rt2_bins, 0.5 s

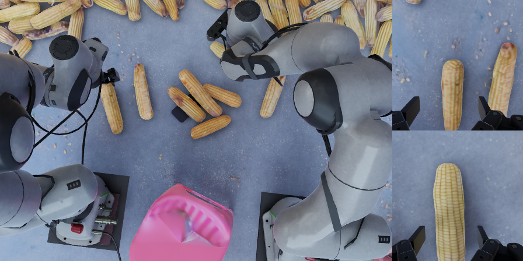R 548 -99 48, 1 0 -100, 83 -56 1, 76. L 356 333 139, 0 1 -100, 41 -91 -1, 83. Camera 71 -16 1304, 15 2 -99, 11 -99 0

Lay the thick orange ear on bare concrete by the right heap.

0 99 167 168 145 157 114 36 128 128 128 128 128 128 14
